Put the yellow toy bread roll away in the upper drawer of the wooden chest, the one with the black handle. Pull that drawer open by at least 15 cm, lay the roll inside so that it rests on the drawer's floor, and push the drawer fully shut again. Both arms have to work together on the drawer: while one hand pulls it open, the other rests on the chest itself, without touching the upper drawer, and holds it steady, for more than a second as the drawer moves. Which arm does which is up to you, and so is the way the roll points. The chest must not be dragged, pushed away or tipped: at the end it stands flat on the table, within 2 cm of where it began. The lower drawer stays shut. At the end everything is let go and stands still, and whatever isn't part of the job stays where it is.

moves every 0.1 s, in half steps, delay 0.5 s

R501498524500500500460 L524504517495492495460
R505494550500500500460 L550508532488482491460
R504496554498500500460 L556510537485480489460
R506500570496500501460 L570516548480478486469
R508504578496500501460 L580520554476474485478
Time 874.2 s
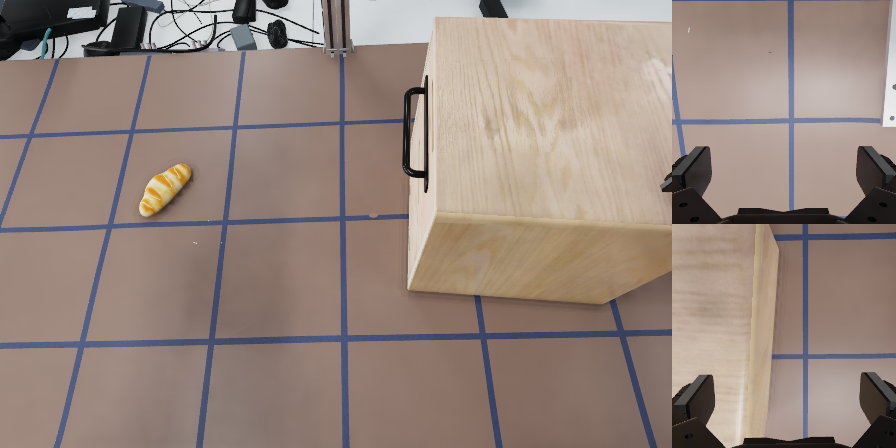C564 R582606294500600501499501400085e579524174 L394606291499600498498498400085e394522173

R509506582496500501460 L582520553476474483486
R509508586496500501460 L585520557474472483495
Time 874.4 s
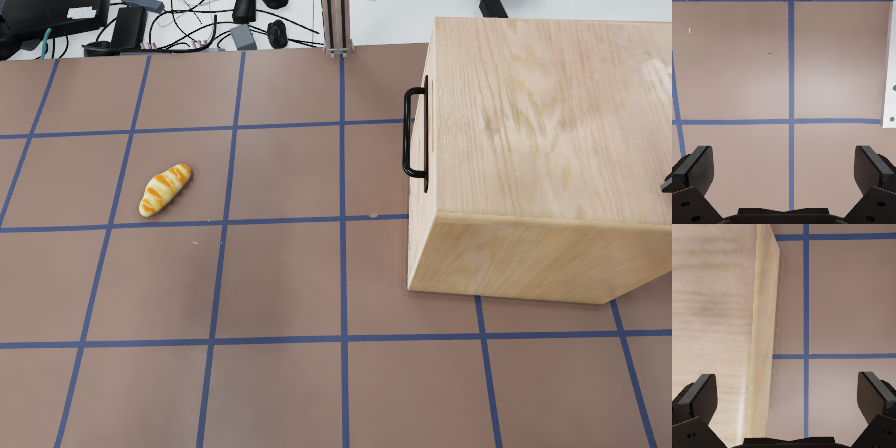C564 R582605296500600502499502400073e579523175 L395606292501600498501498400074e394522175

R510508590494500501466 L587520556471472482500
R509508586496498501475 L584518553471472482500
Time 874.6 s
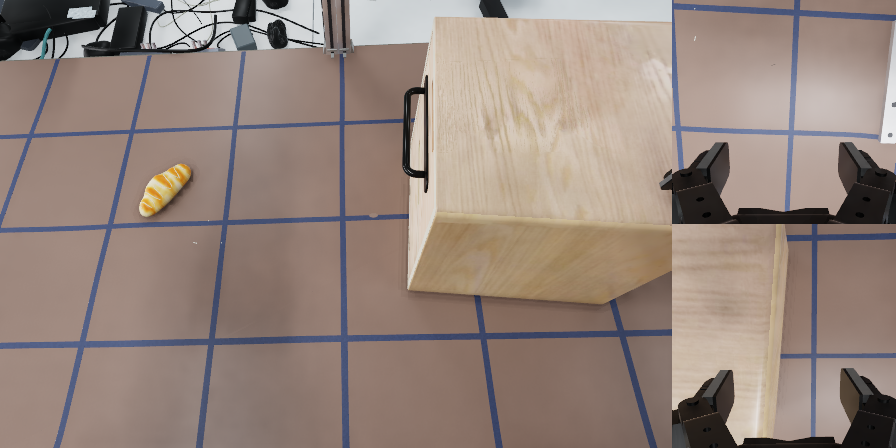C564 R582604299500600503499503400054e579521179 L399606294504600496505496400056e394520179

R510510590496498501485 L586518554471472482500
R510512590496498501494 L589518556471472482500
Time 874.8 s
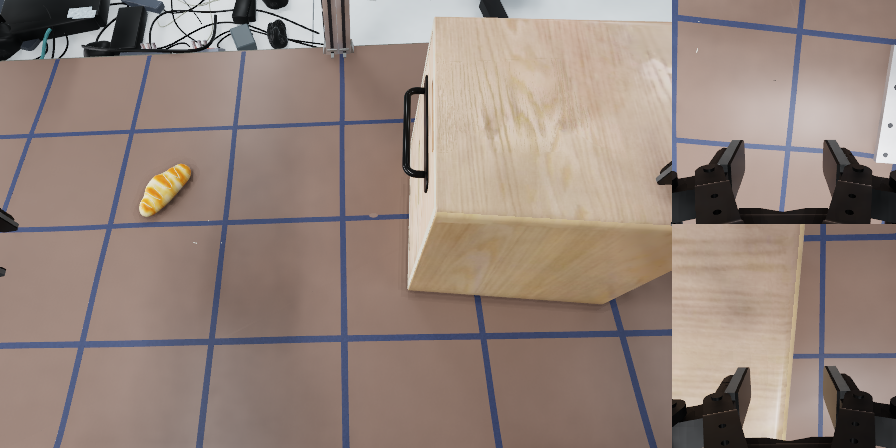C564 R582604304500600503498503400035e579519184 L405608298508599493512492401042e394518185

R509512586 L584516555472472484500
R509522576 L587516556472472484500
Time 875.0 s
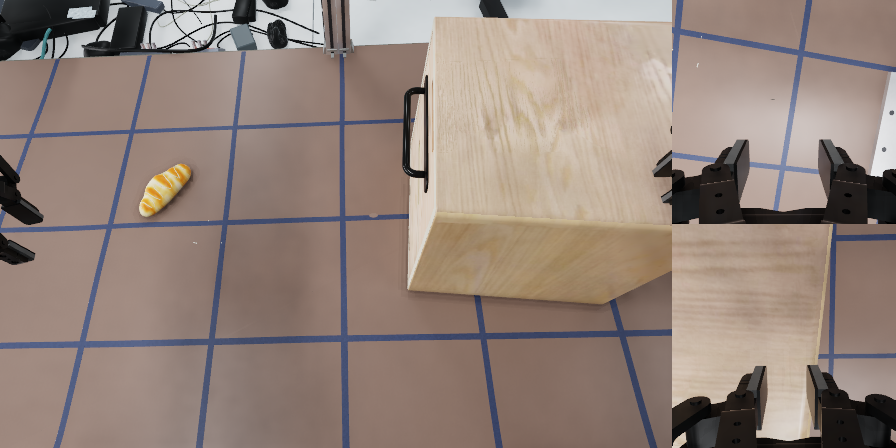C564 R582604310500600502498502400015e579518190 L410609302513599489518487402042e394516192

R508530564 L589516556471472482500
R508534552 L586514554471474482500
